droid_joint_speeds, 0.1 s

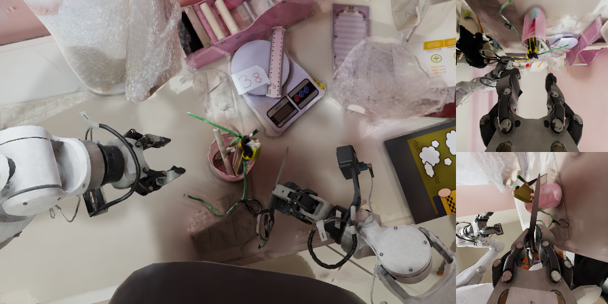R joints -79 -26 52 -122 36 13 18, 334 -80 145, 41 80 -44, -13 -42 -90, 12. L joints 70 -39 -72 -130 -155 18 65, 352 116 235, 30 -62 -72, 89 45 -1, 49. Camera 188 -3 1013, 23 3 -97, 12 -99 0

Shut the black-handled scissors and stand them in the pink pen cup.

[-0.53, -0.38, 0.65, 0.00, 1.62, 0.83, -0.44, 1.00, 0.00, 0.00, 0.00, 0.00, 0.00, 0.00, 0.00, 0.59]
